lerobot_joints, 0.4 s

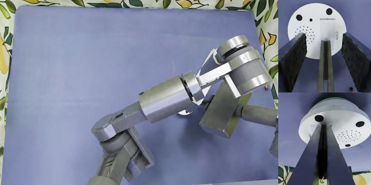R joints 116 -109 46 100 6 -94 0, 437 -4 51, 39 46 -80, -78 63 -1, 0. L joints -134 -110 150 -80 -36 114 -126, 452 18 87, -4 -4 -100, 78 -63 -1, 37. Camera 293 271 757, 26 -13 -96, -11 -99 10
{"right_j1.pos": 116.2, "right_j2.pos": -109.0, "right_j3.pos": 45.9, "right_j4.pos": 99.9, "right_j5.pos": 6.5, "right_j6.pos": -93.9, "right_j7.pos": 0.2, "right_grip.pos": 0, "left_j1.pos": -134.2, "left_j2.pos": -110.2, "left_j3.pos": 150.0, "left_j4.pos": -79.8, "left_j5.pos": -35.8, "left_j6.pos": 113.9, "left_j7.pos": -126.0, "left_grip.pos": 39}

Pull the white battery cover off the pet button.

{"right_j1.pos": 117.0, "right_j2.pos": -109.5, "right_j3.pos": 46.0, "right_j4.pos": 99.1, "right_j5.pos": 6.7, "right_j6.pos": -95.8, "right_j7.pos": 0.6, "right_grip.pos": 0, "left_j1.pos": -133.1, "left_j2.pos": -108.6, "left_j3.pos": 150.4, "left_j4.pos": -77.1, "left_j5.pos": -34.6, "left_j6.pos": 109.8, "left_j7.pos": -123.2, "left_grip.pos": 38}
